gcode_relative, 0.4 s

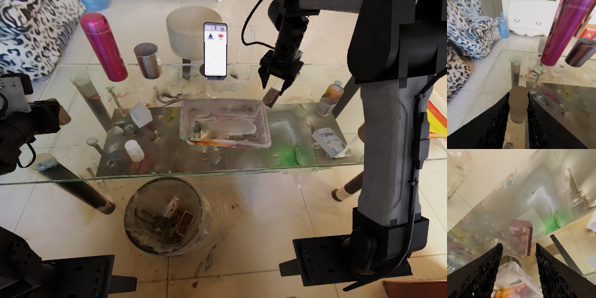R 452 -216 45, 0 2 -100, -59 -81 -1, 53. L 386 377 64, 93 2 -38, 4 -100 5, 27. Camera -23 -9 458, 54 -8 -84, -8 -100 4

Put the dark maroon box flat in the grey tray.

T1 G91 G1 X-0.3 Y-0.5 Z0.1 A0.0 B0.0 C0.0 S52.5
T2 G91 G1 X0.2 Y-0.2 Z0.0 A-0.1 B0.0 C-0.1 S16.1
